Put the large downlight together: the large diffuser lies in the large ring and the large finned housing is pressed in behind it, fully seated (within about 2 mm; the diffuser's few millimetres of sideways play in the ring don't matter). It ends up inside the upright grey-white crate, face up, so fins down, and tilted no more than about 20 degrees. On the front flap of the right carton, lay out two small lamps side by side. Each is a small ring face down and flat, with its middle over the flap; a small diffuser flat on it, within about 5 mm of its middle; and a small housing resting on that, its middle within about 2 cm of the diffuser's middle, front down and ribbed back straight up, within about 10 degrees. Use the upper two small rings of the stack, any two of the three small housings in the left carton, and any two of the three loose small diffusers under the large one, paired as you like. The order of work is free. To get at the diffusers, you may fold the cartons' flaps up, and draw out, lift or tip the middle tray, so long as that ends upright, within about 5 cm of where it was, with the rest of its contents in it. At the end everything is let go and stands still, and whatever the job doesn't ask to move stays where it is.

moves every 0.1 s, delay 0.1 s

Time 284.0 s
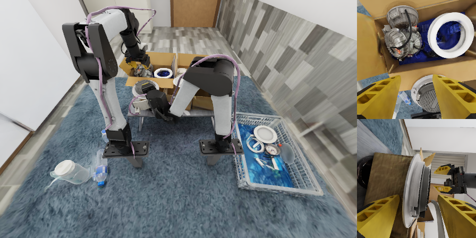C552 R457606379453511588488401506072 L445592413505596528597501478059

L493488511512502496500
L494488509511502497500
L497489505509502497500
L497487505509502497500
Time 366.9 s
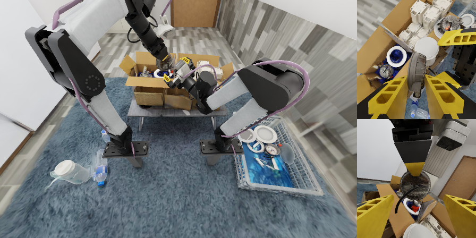C552 R491573385434471569572450548094 L481566390537584539559511420029

R482498508503496494500
R484502508501497494500
R486507509500497495500
R487509510499498495500
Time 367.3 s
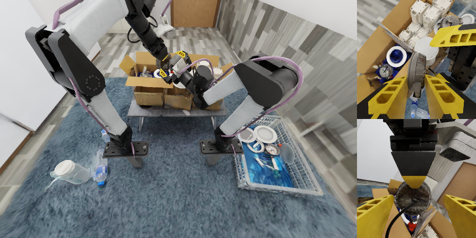C552 R486568387431468565570446547094 L481566390537585539559511420029

R488510510498498496500
R491507508498499497500
R491506509
R493508508498499498500
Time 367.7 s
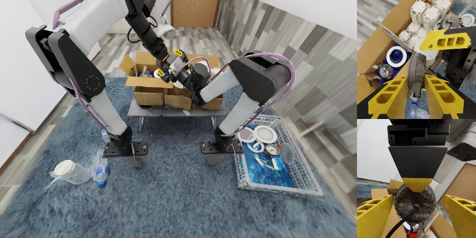C552 R483568390430469564568444547094 L481566390537585539559511420029

R493510508498499497500
R493510508498499498500
R493507507
R494505506
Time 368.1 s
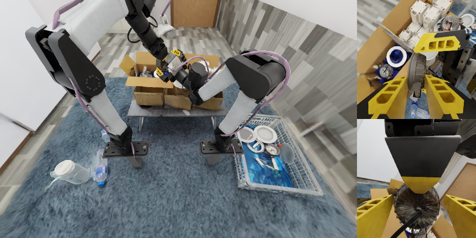C552 R481569392429470564567444548094 L481566390537584539559511420029

R496504504
R498503502
R498504502
R498504502
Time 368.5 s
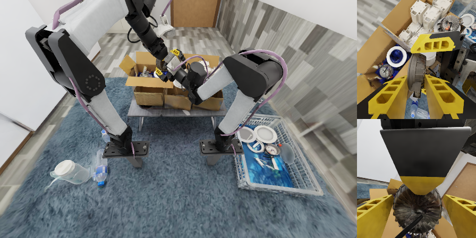C552 R481569393429470564567444548094 L481566390537584539559511420029

R498504502
R498504502
R498505502
R498505502
R499504501
R499502501
R499502501
R499502501
R499502501
R499502501
R500502501
R500502501
R500502500
R500502501
R500502501
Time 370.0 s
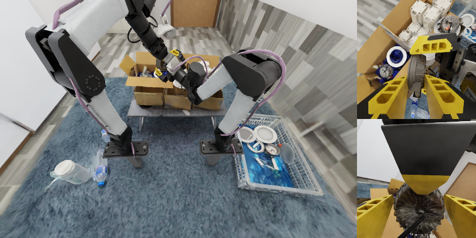C552 R480570393429471563567444549094 L481566390537584539559511420029

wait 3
R501501500499500500494
R501501500499500500494
R501501500499500500488
R501501500499500500488
R500501500499500500488
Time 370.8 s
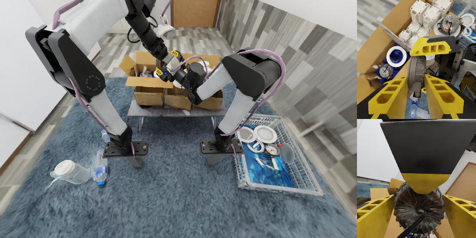C552 R480570393429471564567444549087 L481566390537585539559511420029

R500501500499500500494
R500501500499500500494
R500501500499500499494
R500501500499500500504
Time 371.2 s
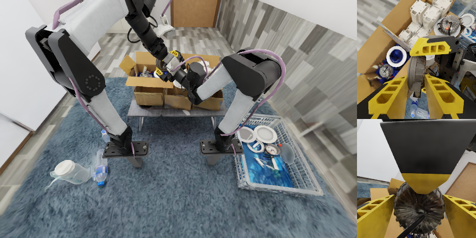C552 R480570393429471564567444549086 L481566390537585539559511420029

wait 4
L500500501500500500515
L500500501500500500515
L500500501500500500513
R500498499
R501496499 L500502499
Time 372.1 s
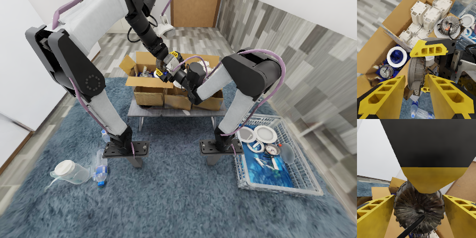C552 R480572393428473564566444550086 L481565390537584539559511420042

R501496499 L501502499
R501495498
R501495499
R501495499 L497497497
R501495498 L494491495
R501495498 L490481490
R501495499 L487475484
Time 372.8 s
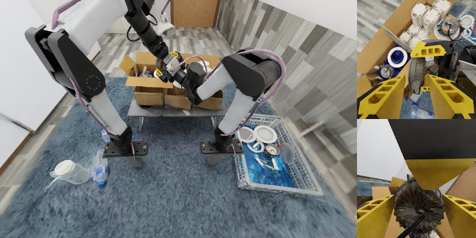C552 R480572394428473564566445551086 L481563390538584540559512420042

R503495498500502500500 L485479483
R505495498497503500500 L486486482496500502500
R509494497491506500500 L485500484494497502500
R515493497487510500500 L484508487494495501500
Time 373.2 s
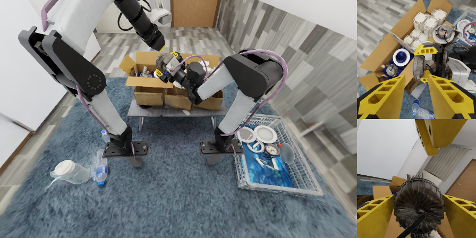C552 R480572394428476565566445552086 L478554387539582543560513421042

R517497496482512499500 L474514486494489500500
R518504498477514498500 L465515482495483498500
R518510501474515497500 L458512480497478496500
R518511503473515496500 L456508481500476495500
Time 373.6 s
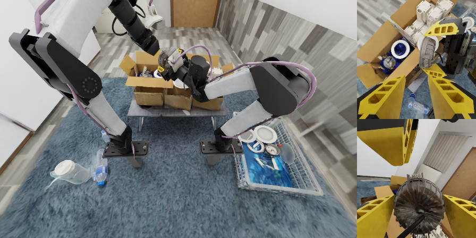C552 R484568390434485574571454554086 L470558384534585541567508427042

R519510503474516496500 L456509484500474496500
R520510501474516496500 L456512486499474496500
R520512501474516496500 L459514488498475497500
R520512502474515496500 L460515489498476497500
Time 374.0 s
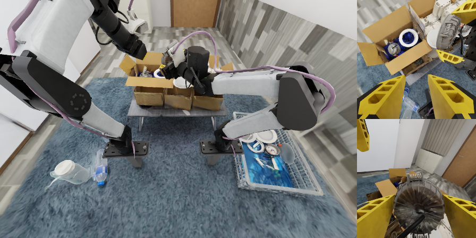C552 R489569390444506583577466555086 L456561378527583549584504445042

R520514504474515496500 L467512490499480498500
R519515504474515496500 L472510491499483498500
R519516505475515497500 L479508492499487499500
R518519507474515496500 L482508493499489499500
